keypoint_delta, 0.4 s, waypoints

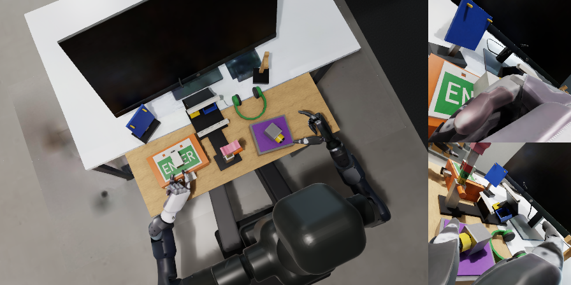R 306 1280 313, -99 8 10, 4 -55 84, 98, tips 19 63 174, 20 177 182, 0 92 117, -19 97 120, -36 104 117. L -137 1303 139, -11 13 98, 72 -67 17, 53, tips -5 84 166, -4 153 177, 10 97 113, 24 100 112, 41 104 109. Camera 1456, 0 98 20, 100 0 0

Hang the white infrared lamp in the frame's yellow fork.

L523538509480487498459432494t500500500i500500500
